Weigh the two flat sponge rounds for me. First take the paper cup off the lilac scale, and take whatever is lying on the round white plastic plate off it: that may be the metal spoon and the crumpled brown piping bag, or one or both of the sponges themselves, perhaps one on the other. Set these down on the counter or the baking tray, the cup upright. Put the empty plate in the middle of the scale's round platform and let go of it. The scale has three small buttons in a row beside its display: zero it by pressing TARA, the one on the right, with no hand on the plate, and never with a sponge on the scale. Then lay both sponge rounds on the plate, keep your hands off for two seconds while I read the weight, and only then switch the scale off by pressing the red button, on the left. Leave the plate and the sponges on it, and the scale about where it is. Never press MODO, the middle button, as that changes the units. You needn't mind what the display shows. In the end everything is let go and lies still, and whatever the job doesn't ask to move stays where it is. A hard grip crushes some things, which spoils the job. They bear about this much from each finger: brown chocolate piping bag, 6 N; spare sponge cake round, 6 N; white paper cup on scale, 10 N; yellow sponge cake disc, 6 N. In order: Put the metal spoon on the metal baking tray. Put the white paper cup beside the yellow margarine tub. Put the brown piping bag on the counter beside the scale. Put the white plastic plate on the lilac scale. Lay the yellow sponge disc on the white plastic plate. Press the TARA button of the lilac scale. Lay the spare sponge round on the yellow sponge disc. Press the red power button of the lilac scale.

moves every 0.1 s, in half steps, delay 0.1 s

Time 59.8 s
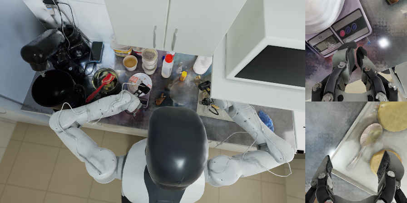C573 R594770335485594531591500541090e641702248 L482766326517596522578500438000e398702284

R607506489500520500500
R580504492500514500500 Le498478504
R538502494 Le498478504
R514502499 L496498504
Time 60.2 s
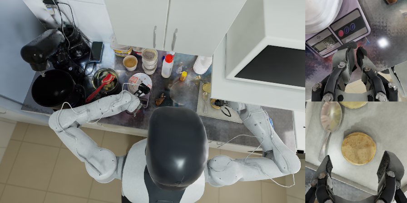C573 R613771333489594533595501531090e643700239 L482766326517596521578500437000e398701284

hold
hold
hold
hold
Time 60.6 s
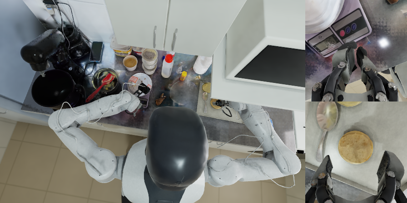C573 R614771333489594533595501530090e644700238 L482766326517596522578500437000e398700284

hold
hold
hold
hold
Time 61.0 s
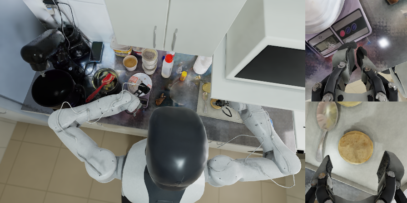C573 R614771333489594533595501530090e644700239 L482766326517596522578500437000e398700285

R497516506 L509514513
R493534513 L519528526
R493542511 L523538528
R497540508 L521540526
R499536506 L514538517
